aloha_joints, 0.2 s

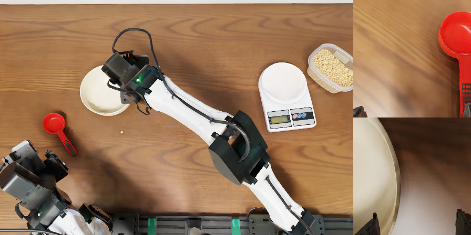R joints 50 138 122 -53 10 44, 380 162 90, 37 16 -92, 11 -99 -13, 45. L joints 52 34 17 -27 11 10, 164 410 115, 59 44 -67, 60 -80 0, 58. Camera 27 36 894, 32 1 -95, 1 -100 -1
[0.905, 0.588, 0.294, -0.463, 0.196, 0.181, 0.65, 0.878, 2.403, 2.137, -0.919, 0.182, 0.768, 0.50]

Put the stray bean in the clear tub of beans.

[0.905, 0.588, 0.294, -0.463, 0.196, 0.181, 0.64, 1.005, 2.284, 2.138, -1.074, 0.149, 0.592, 0.44]
